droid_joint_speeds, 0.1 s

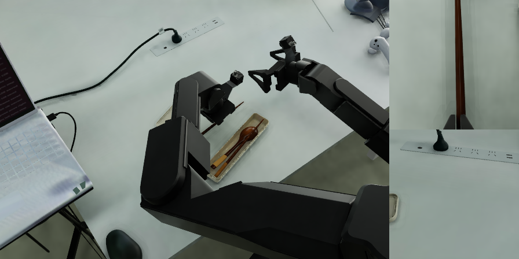R joints 3 5 -2 -105 -4 -1 31, 451 -236 94, 94 -2 -33, -2 -100 2, 99. L joints 57 -10 -76 61 51 -46 -59, 447 -42 37, -7 -32 -94, -99 10 3, 3. Camera 118 431 814, 37 -42 -83, -74 -67 1

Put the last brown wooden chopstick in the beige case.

[0.00, 0.00, 0.00, 0.00, 0.00, 0.00, 0.00, 0.01, -0.19, -0.36, 0.13, 1.07, 0.25, 0.76, -0.42, 1.00]
